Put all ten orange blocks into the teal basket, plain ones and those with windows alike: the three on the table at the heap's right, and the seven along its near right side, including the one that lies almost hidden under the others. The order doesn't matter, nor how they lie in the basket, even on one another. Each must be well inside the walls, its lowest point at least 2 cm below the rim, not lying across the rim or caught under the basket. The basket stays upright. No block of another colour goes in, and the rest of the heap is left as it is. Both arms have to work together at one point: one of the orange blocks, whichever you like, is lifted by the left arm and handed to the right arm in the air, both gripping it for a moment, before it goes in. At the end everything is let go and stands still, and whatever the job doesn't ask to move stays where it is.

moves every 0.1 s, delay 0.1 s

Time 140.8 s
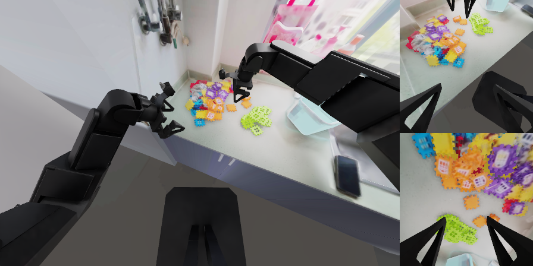C559 R544594361495600504501496600077e596536303 L481582314562571534548500412099e402586249

R505534513496496494500
R506528504497499497500e482501506
R504523500497502498500e490502503
R505518498
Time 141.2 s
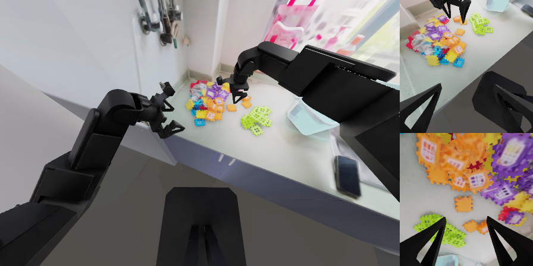C559 R546604365500600501496499600077e587534308 L481582314562571534548500412099e402586249

R499517498
R497513497
R498511496
R498508496
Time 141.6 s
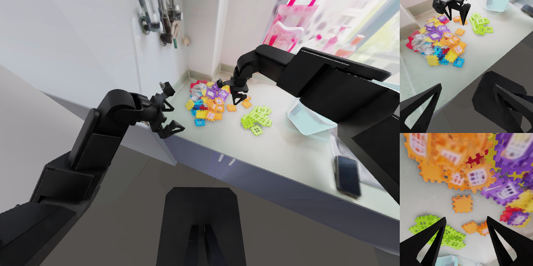C559 R546606366500600501496499600077e586535309 L481582314562571534548500412099e402586249

R499507497
R498507496
R498507496
R499506497
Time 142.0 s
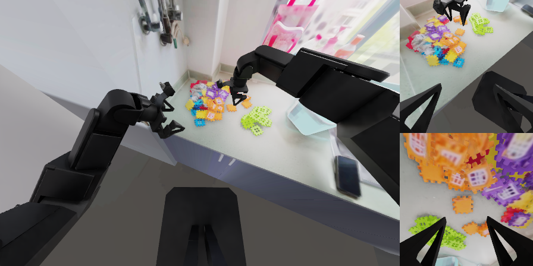C559 R546607365500600501496499600077e585535309 L481582314562571534548500412099e402586249

R500503498
hold
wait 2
R501507498
R503515497
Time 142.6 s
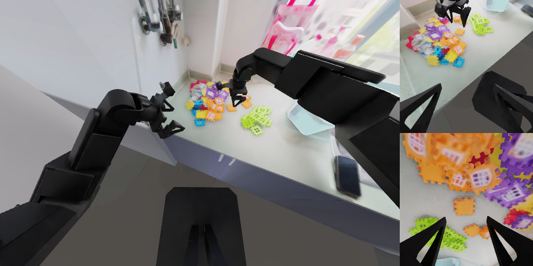C559 R546608365501600500496500600077e585536308 L481582314562571534548500412099e402586249

R503521495
R502521496
R500517499
R498514500
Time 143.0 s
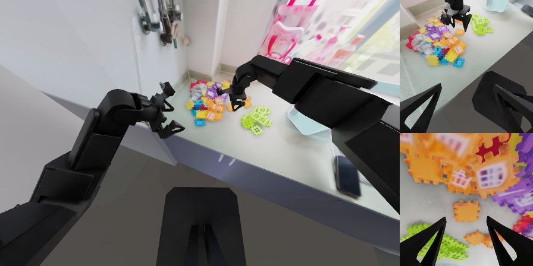C559 R547616363500600500496500600077e584539308 L481582314562571534548500412099e402586249

R500510500
R502509499
R502506499
R499504499
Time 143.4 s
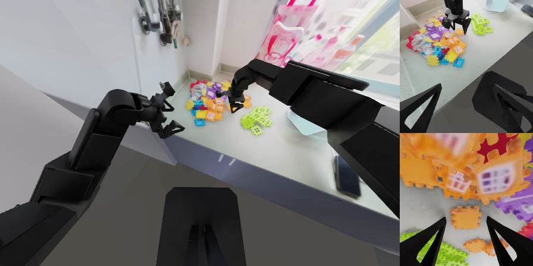C559 R546619364500600500496500600077e582541308 L481582314562571534548500412099e402586249

R499502499501500500495
R499501499501500500495
R501501498500499500490
R500501498500499500490
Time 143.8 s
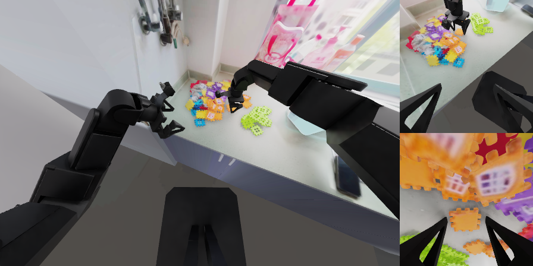C559 R546620364500600501497499600070e582541308 L481582314562571534548500412099e402586249

R501501499500499499490
R502501499500500499490
R503501500500500499490
R501500500500500500490
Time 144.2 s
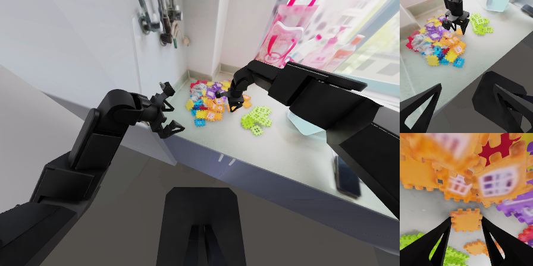C559 R545620363500600500496500600053e582541308 L481582314562571534548500412099e402586249

R502500500500500499492
R502500500501501499495
hold
R501501498
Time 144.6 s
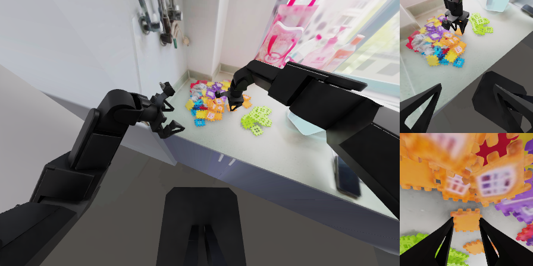C559 R546620364501600502497498600047e582541308 L481582314562571534548500412099e402586249

R501501497
R501501498
R501501498
R501501498499500500495
R501501498499499500505
R502501499
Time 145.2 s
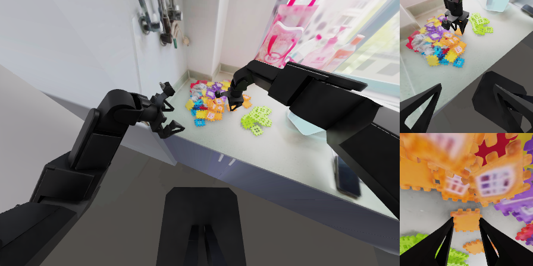C559 R545620364500600501497499600047e582541308 L481582314562571534548500412099e402586249

hold
hold
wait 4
R502496501
R504492502
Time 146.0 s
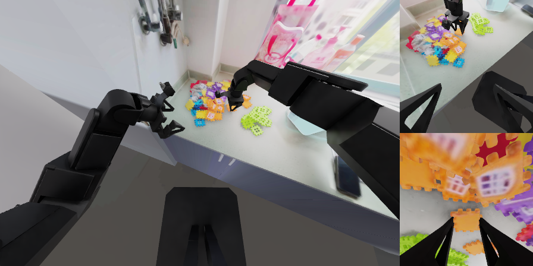C559 R545620364500600501496499600047e582541308 L481582314562571534548500412099e402586249

R504484505
R505476508
R509461511503504500500
R511448512504507501500
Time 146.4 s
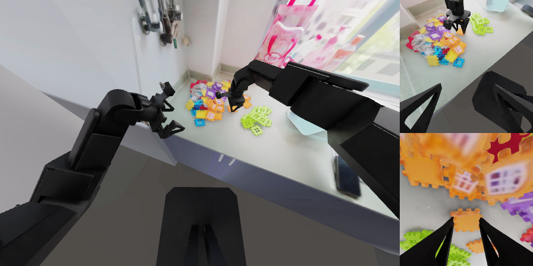C559 R548618361502600496497504600047e586540307 L481582314562571534548500412099e402586249

R523444511507518502500
R532448508508528502500
R541458498507530502500
R538464495506531502500
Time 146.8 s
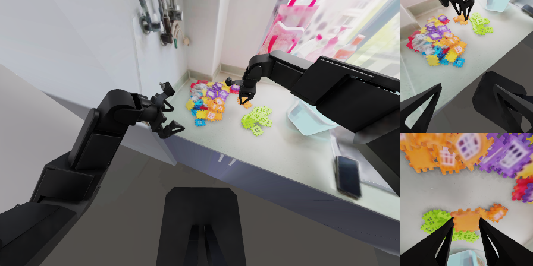C559 R562602363503600502535497593047e601537300 L481582314562571534548500412099e402586249

R533469492505529503500e541481475
R531469493506529503500e536476477
R541467494506529498500
R539462497507530500500
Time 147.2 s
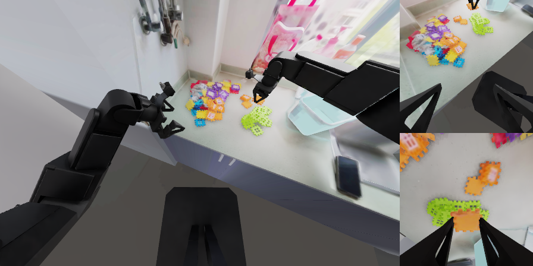C559 R579597357504600504575494566047e617533290 L481582314562571534548500412099e402586249

R536465498507531502500
R536469496506531503500e522478480
R538474494506531502500e520477481
R545475495505531498500
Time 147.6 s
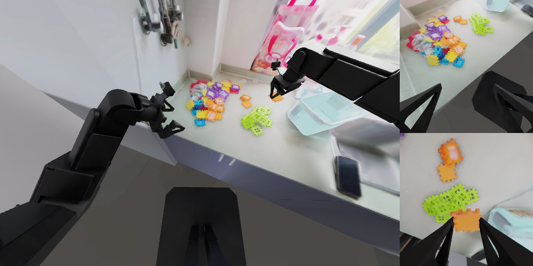C559 R593590354505600506596494529047e626529282 L481582314562571534548500412099e402586249

R542474498507531500500
R541476499507531501500
R542479497507532502500e511484486
R544482496506533502500e509483489
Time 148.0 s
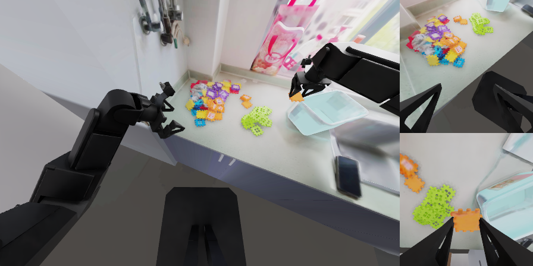C559 R611586350510599508598492481047e631526275 L481582314562571534548500412099e402586249

R549482496505533499500
R549480500507534500500
R550483498506535501500
R551483497506535501500
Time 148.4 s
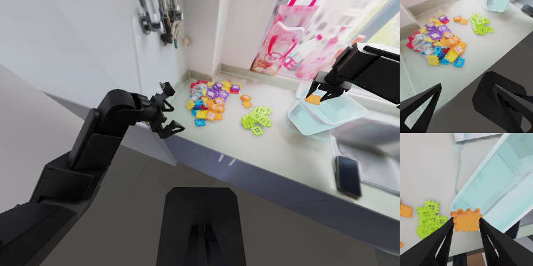C559 R630584346515599506575493434047e634523272 L481582314562571534548500412099e402586249

R549484497506533501500
R546485498506532502500e500489500
R535487499505524502500e499489502
R529483502504517499500
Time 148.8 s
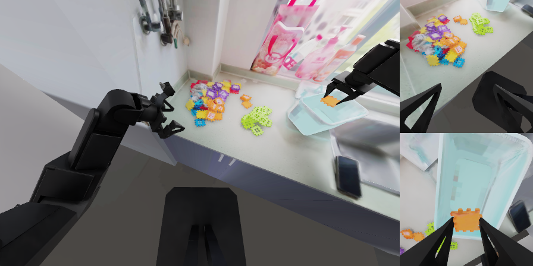C559 R644585342516599504546496411047e634523271 L481582314562571534548500412099e402586249

R515483505504509500500
R506486507504504501500
R501486509504501501500
R500486509504501501500
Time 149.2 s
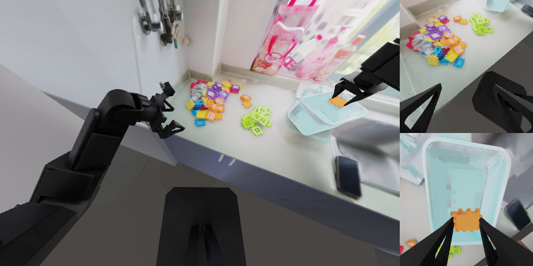C559 R650584341518598502537495407047e634522271 L481582314562571534548500412099e402586249

R500486508504502501500
R500486508504501501500
R500488507503501501500
R500493504
R500497502
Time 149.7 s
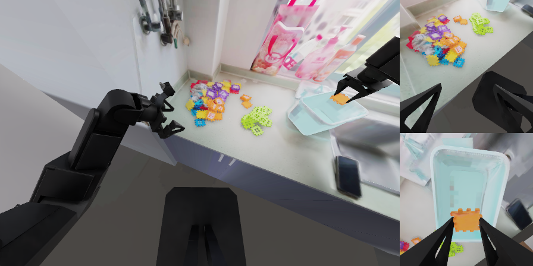C559 R650581343517598505535499407047e634521271 L481582314562571534548500412099e402586249

R499499501
R499499501
R499499501
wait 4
R499499501
R499499501
hold
hold
hold
R501512500500503500500
R502524501500507500500
R500551499499507501500
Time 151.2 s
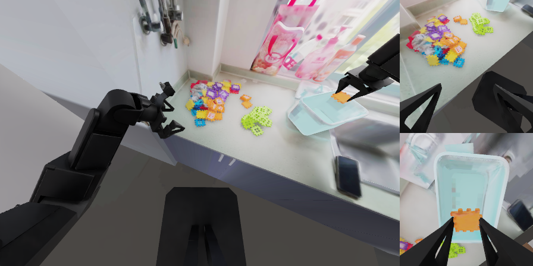C559 R651581345518598508531502405047e633524273 L481582314562571534548500412099e402586249

R500574494497506501500
R500574490496504502500
R501561492497503502500
R503541494
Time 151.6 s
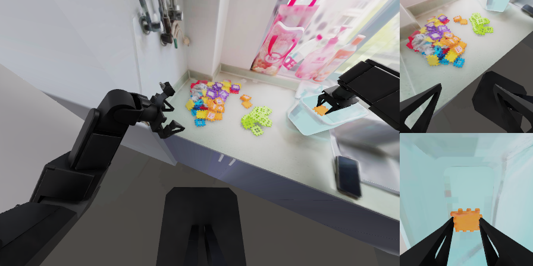C559 R651606345518598506528501404047e629536276 L481582314562571534548500412099e402586249

R502531493
R501519492498501500519
R501511493498501500519
R500506495499500500513
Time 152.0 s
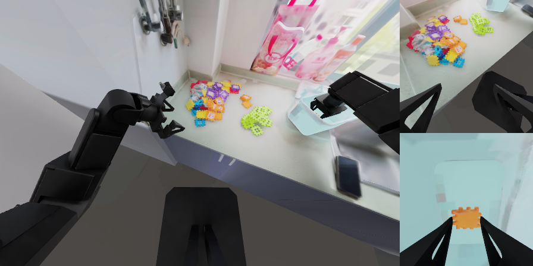C559 R651612345518598505526500403063e627541277 L481582314562571534548500412099e402586249

R500505495
R499505495
R499506495
R499505496
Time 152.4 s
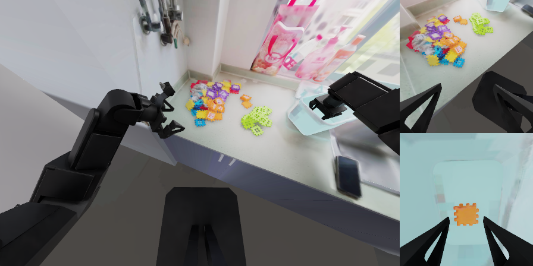C559 R651613344518598504526500403065e627541277 L481582314562571534548500412099e402586249

R500502497
hold
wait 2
R500487500
R500476500
